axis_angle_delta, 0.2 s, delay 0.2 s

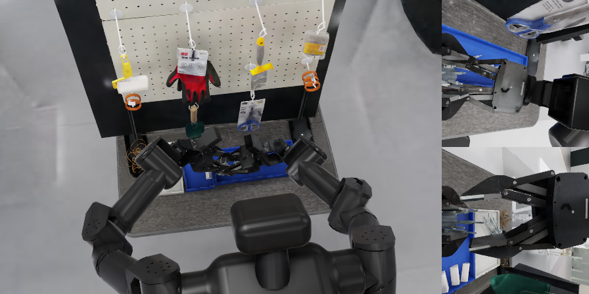R 502 32 124, 5 91 -41, 100 -4 3, 30. L 500 33 170, 12 -70 -71, -99 -17 0, 44. Camera -262 144 1761, 45 -6 -89, -14 -99 0

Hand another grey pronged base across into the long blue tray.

right position: 0.0 -2.1 0.0; rotation: -0.02 0.18 -0.98 2.1; gripper: 0.0
left position: -0.2 5.0 1.7; rotation: 0.68 -0.50 -0.54 8.8; gripper: 4.4
